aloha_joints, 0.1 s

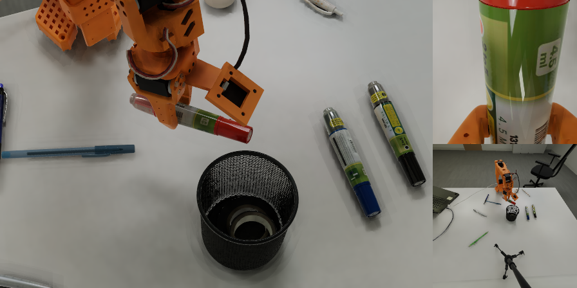R joints -23 -11 19 72 -60, 185 73 84, 15 7 -99, 77 -63 7, 20. Camera 477 33 581, -44 12 -89, 27 96 0
[-0.405, -0.188, 0.333, 1.261, -1.039, 0.15]

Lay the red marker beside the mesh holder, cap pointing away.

[-0.608, 0.099, 0.007, 1.208, -1.526, 0.07]
